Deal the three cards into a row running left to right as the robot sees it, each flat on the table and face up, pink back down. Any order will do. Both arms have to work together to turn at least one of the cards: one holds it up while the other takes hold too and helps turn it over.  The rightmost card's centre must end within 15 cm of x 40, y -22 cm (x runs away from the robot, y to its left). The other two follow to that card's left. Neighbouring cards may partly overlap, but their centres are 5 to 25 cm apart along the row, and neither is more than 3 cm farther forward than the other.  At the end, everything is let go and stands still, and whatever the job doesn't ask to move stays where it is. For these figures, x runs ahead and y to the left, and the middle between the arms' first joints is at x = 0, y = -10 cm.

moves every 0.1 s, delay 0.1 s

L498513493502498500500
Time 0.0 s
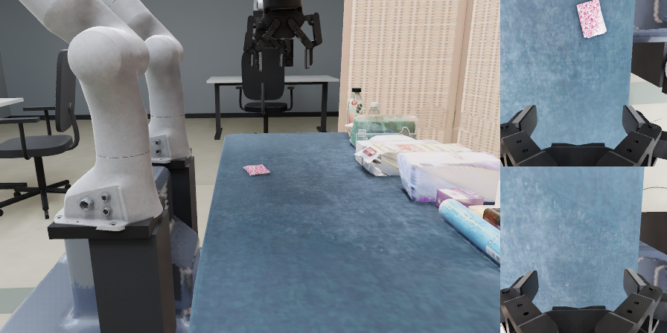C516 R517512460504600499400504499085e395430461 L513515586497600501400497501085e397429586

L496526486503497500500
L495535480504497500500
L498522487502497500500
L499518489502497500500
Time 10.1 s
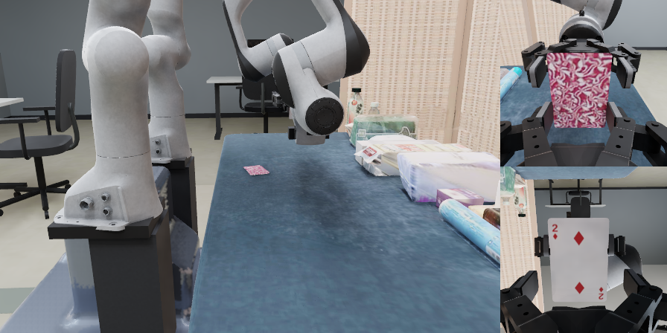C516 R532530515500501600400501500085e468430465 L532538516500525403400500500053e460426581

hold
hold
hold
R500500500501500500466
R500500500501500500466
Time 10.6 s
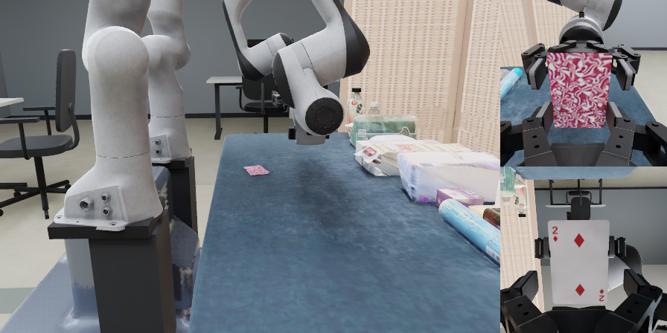C516 R532530515500501600400500500083e468430465 L532537516500525403400500500053e460426581

R500500500501500500470
R501499500500500500479
R501499500500500500489
hold
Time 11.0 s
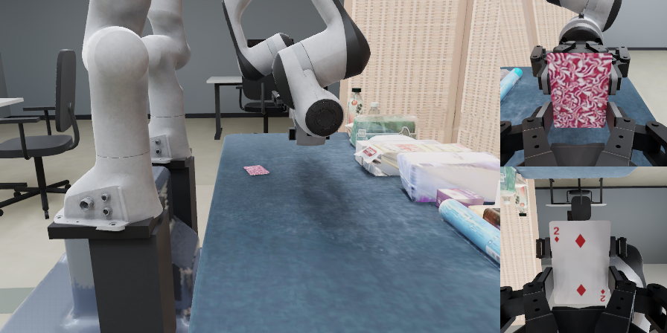C516 R532530515500500600400500500053e468430466 L532537516500525403400500500053e460426581

hold
hold
R500500485495499500460 L499501513505500501532
R500502470489499500460 L498501527510500502532
R501501471490500499460 L499501527509500502532
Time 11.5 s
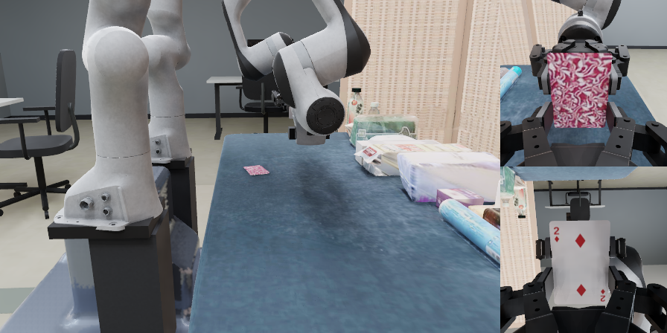C516 R532531514499504600400500499053e467429465 L532538517500529404400499500057e458426582

R502500473490502500490 L498498524510499502524
R497510484484499500490 L493505513515501504516
R500513478479499499490 L494503519520500504507
R501507473481501499490 L492500522518500504500
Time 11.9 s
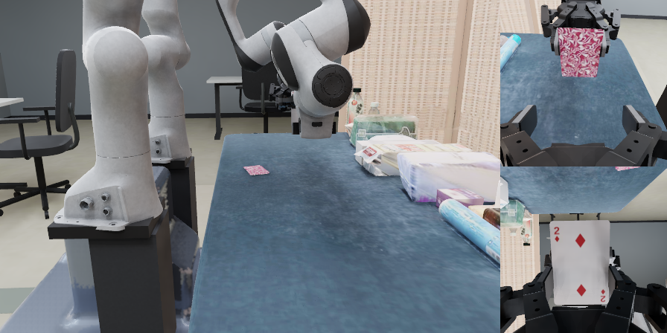C516 R532533503499525597400500499053e458426460 L531539527499547412400496499085e449423585

R498515475481501500490 L490506522518499503500
R498519479481500500490 L490506520518499503500
R500518481481499499490 L488506520519499503500
R500519480481500499490 L488506520519499504500
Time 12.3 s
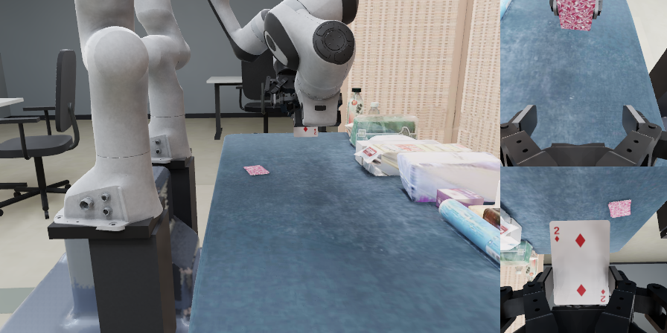C516 R532539492500551586400500500053e449423455 L528541536498569427400493496085e438421587

R499521482481500500490 L487508518519498504500
R499522483481500500490 L487509517519498503500
R500523485480500499490 L487510517519499502500
R500523485480500499490 L486511517519499503500
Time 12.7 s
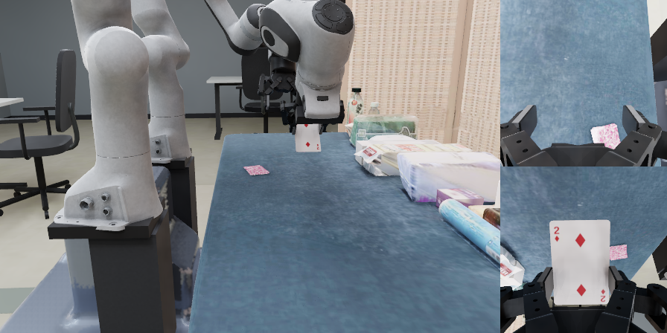C516 R532548485500573569400500499053e445422455 L523544543497586449401491491085e430421587

R498524487481500499490 L487513516519498503500
R500524487481500499490 L488513514519498502500
R500526488480500500490 L487514513519498501500
R500527490480500500490 L487514513519497501500
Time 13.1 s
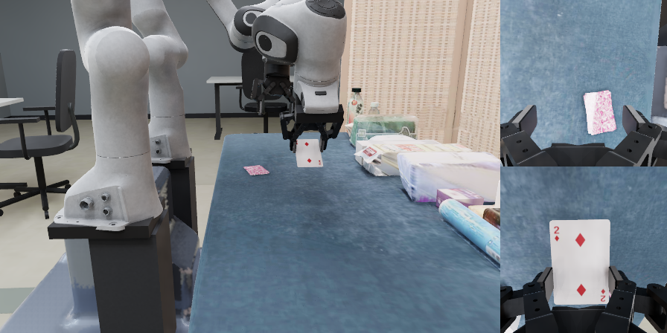C516 R532558479500589546400500499053e446422457 L517549549495596474401492487085e426421584

R501527491481500499490 L487516512519497501500
R501527490481500499490 L487517511519498501500
R500530491480500499490 L487523511519498501500
R501533493480501499490 L486527511519498501500
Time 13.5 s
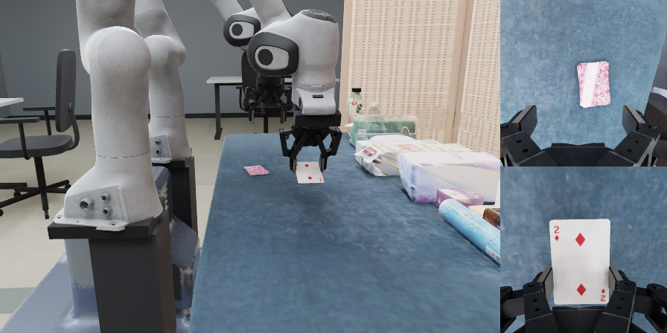C516 R532569476500598520400500499053e453424463 L511556554495600501402495481085e426422580

R501536495486501499490 L486530508515498500500
R502536496492500500490 L488530505511498500500
R503532496496500500490 L489529504508499500500
R503521499 L494520503505500500500
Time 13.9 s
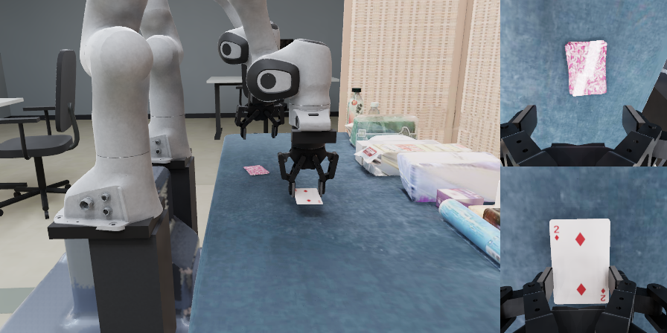C516 R532584474500600502400500500053e465429472 L505568556494598520402499478085e434422576

R502510500 L499516501
R502502499 L501515502
R502502498 L499519501
R501503500 L500516500
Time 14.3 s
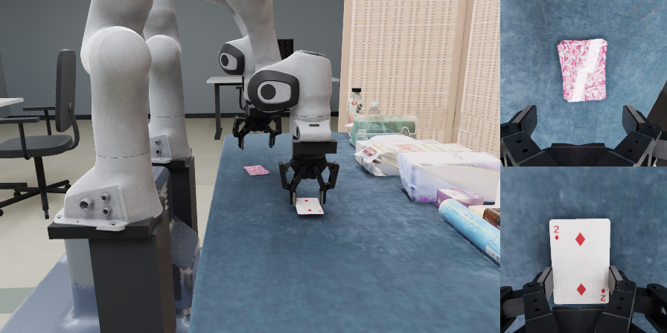C516 R532588474500600501400500500053e470432474 L503576557494597523402500478085e444423576

R501503500 L502510501
R501502499 L502507501
R501502499 L500508501
R501502499 L501508501
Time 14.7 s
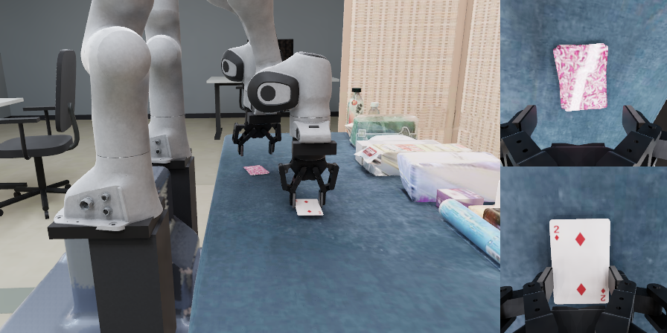C516 R532589474500600501400500500053e471432475 L503580557494597523402500478085e451424577

R501502499 L501508501
R502502499 L501508501
R502501499 L501505501
R501501500 L501502501
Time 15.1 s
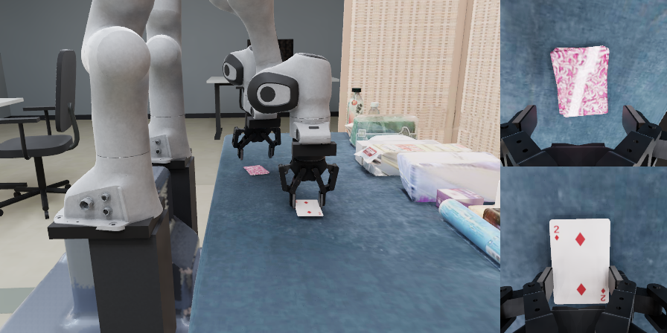C516 R532589474500600501400500500053e471433475 L503583557494597523402500478085e456425578

L502500501
L501500502
L501500502
L501500502
hold
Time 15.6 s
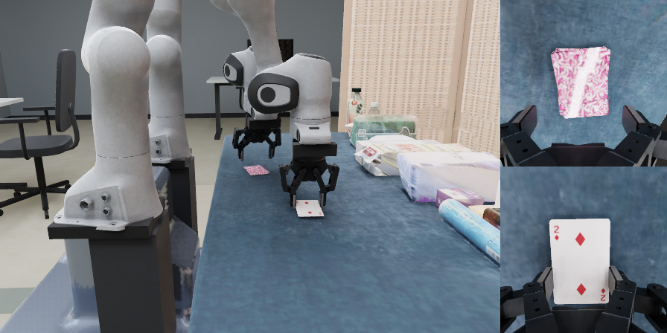C516 R532589474500600501400500500053e471433475 L503583557494597523402500478085e457425579

hold
hold
hold
R500496500499500500532 L499505500501497500500
R500492500499500500532 L498509500501496500500
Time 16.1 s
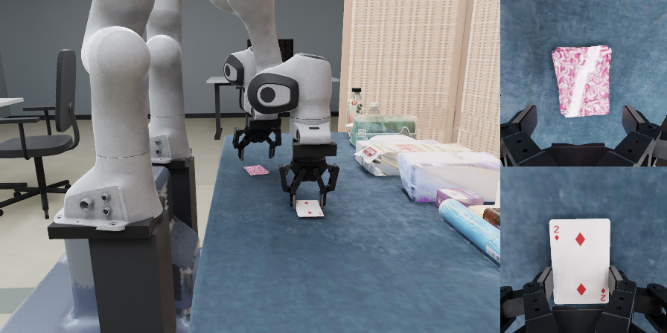C516 R532589474500600501400500500053e471433475 L504583557494597523403500477085e458426579

R500490500500500500532 L498510499500496500500
R499491499500500500524 L499508499499496500500
R499493498500500500515 L499506499500497499500
R499493499500500501506 L498508498500497500500
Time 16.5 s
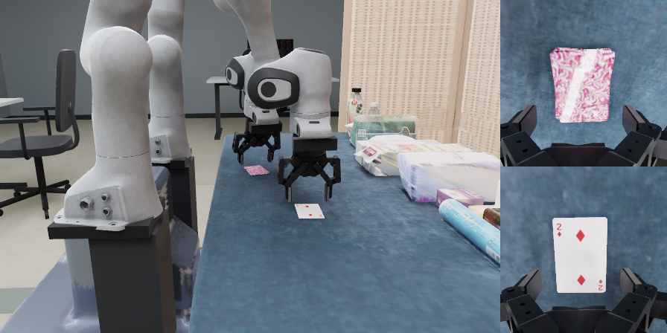C516 R532586474501600500400501499082e468431474 L503587557493597524404500472085e462427580

R499492500 L498508498500497500500
R500493499 L500505500
R500497500
hold
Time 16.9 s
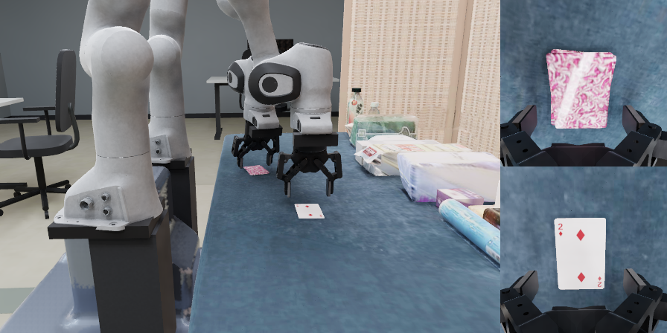C516 R532584474500600501400500499085e466430473 L502589557492597524405500469085e466429580

hold
hold
hold
L499500499500499500466
L499500500500499500466
